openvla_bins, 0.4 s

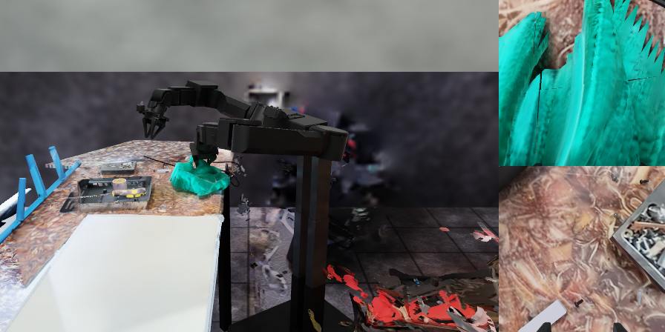R -408 -124 1948, -29 95 -8, -80 -20 56, 29. L -186 -9 1877, -15 67 72, 95 -9 29, 43. Base. Camera 709, 0 -94 -34

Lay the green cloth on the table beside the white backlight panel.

128 128 128 128 128 128 76 131 119 125 128 130 124 95 128 128 128
